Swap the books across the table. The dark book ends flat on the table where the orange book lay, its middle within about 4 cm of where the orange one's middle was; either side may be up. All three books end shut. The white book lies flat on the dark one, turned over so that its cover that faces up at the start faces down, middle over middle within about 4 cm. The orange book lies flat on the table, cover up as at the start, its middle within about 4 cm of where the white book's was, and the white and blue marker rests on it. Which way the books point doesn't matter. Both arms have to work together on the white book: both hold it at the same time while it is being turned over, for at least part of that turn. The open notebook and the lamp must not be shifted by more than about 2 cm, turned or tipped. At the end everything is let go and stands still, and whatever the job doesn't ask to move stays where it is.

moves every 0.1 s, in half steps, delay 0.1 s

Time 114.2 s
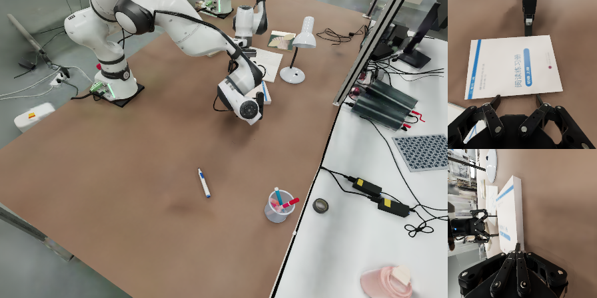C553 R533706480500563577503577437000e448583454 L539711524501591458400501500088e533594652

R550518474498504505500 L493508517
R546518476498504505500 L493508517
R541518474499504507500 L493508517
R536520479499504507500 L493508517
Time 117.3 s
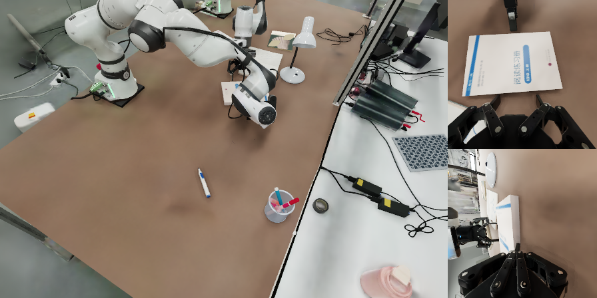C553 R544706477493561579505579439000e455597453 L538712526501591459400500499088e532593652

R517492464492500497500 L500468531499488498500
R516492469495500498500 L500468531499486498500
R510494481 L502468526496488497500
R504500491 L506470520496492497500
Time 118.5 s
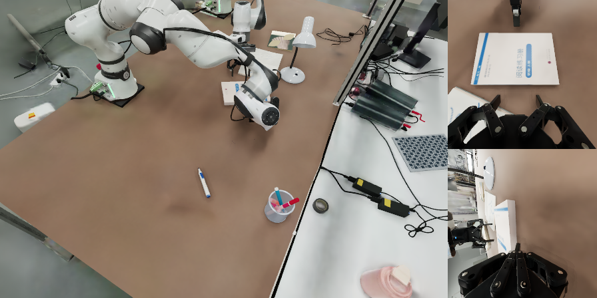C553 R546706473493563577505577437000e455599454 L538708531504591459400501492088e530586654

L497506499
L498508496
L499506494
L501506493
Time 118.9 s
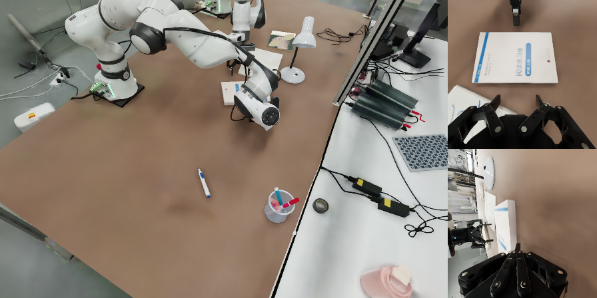C553 R546706473493563577505577437000e455599454 L538707532504591459400501491088e529585655

L501504493
L501504493
L500504491
L500504491
L500504491
L500502491
L499502494
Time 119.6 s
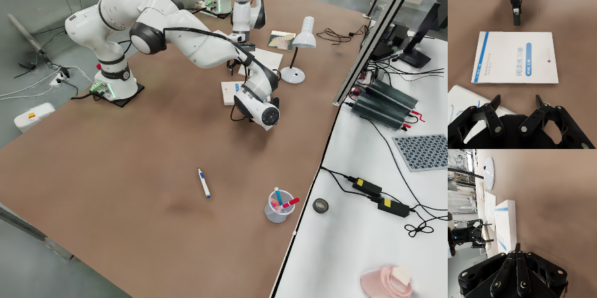C553 R546706473493563577505577437000e455599454 L538708532504591459400500491088e529585654

L500500496
hold
hold
hold
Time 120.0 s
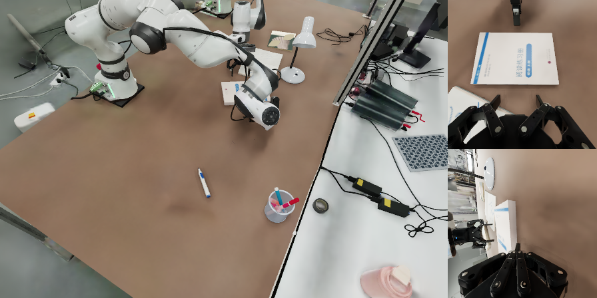C553 R546706472494563577505577437000e455599454 L538708531504591458400500491088e529586654

hold
hold
R497506504 L499508498
R497512506 L499514494
R497516511 L499522489
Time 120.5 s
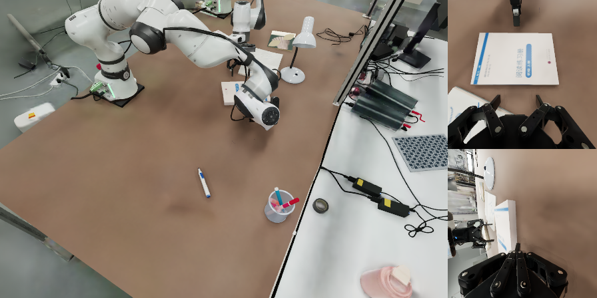C553 R546706473493563577505577437000e455599454 L538708531504591458400501491088e529587654

R499518512 L500524487
R503516510 L499520489
R506512512 L500516487
R508512516 L501510484
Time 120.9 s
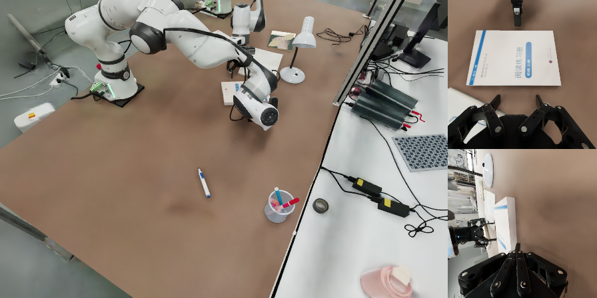C553 R544707474492563578504578437000e455599454 L538711529504591458400500491088e529589653

R508510516 L501506484
R508508516 L502504483
R507506519 L502502483
R508504516 L503502485
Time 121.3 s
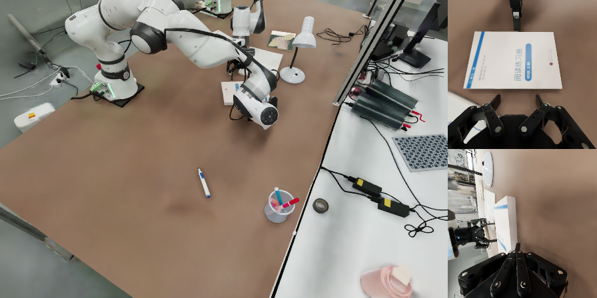C553 R544708476492562578504578438000e455598454 L538712527504591458400500492088e529591652

R508504512 L502502490
R508504507 L501502493
R508504503
R508504503
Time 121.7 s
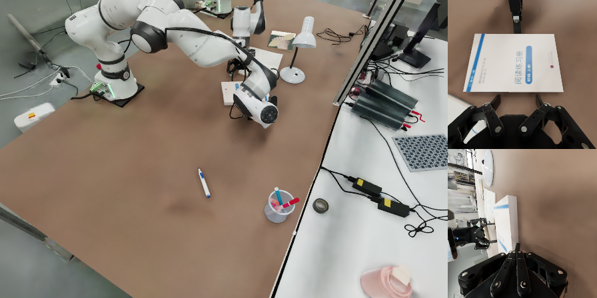C553 R544708477492563578505578438000e456598454 L538712526504590458400501492088e529593651

R508504503
R506502503
R505500504
R504498503
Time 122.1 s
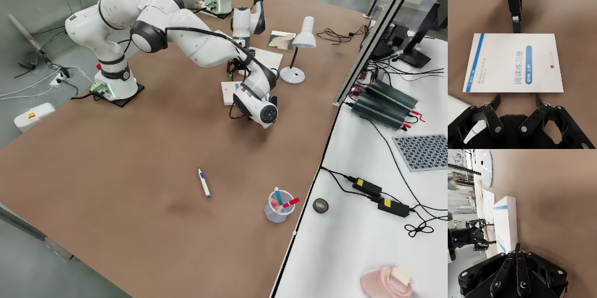C553 R545708477493564577505577437000e456598455 L538712525504591458400501491088e529593651

R504498503
R503498501
hold
hold
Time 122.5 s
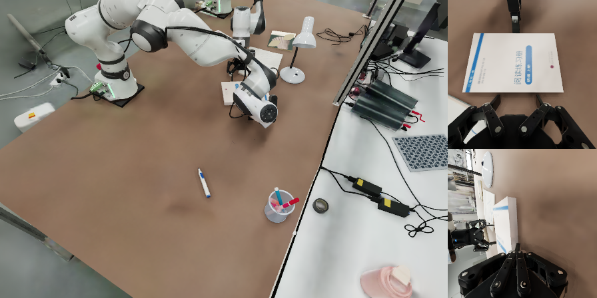C553 R545708478493564577505577437000e456597455 L538712525504591459400501491088e529593651

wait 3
R499502503 L502498499
R498502505 L503496496
R499502507 L502496495
R500502509 L502498495
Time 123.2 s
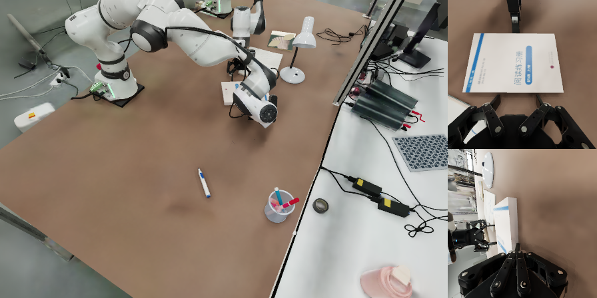C553 R545708478494563577505578437000e456597455 L538712525504591459400501491088e529593651

R501500511 L501500493
R499500512 L501502493
R499498512 L502502490
R499498512 L502502490
